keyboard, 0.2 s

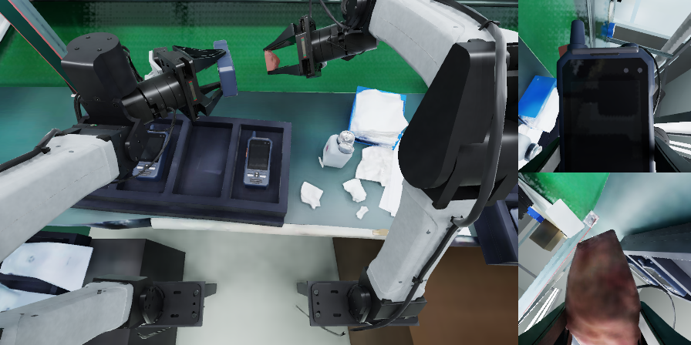R 30 365 411, -89 44 13, 20 62 -76, 42. L -67 323 337, 76 15 63, -4 -96 28, 54. Camera 546, 0 92 40, 100 -1 0

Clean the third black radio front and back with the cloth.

R> a12 r2 x42 L> f1 x41
